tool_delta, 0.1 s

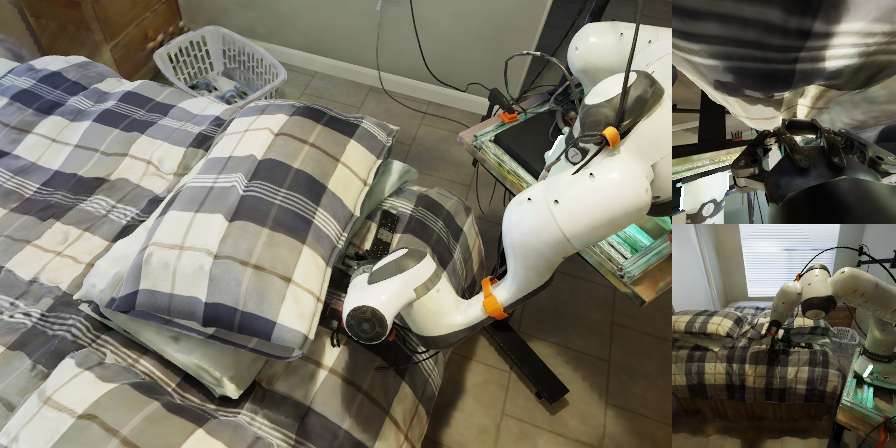R 94 963 621, 13 63 77, -92 -22 33, 49. Camera 1028, 0 80 60, 100 0 0

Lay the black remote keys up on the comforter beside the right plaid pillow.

R518492508506498492459
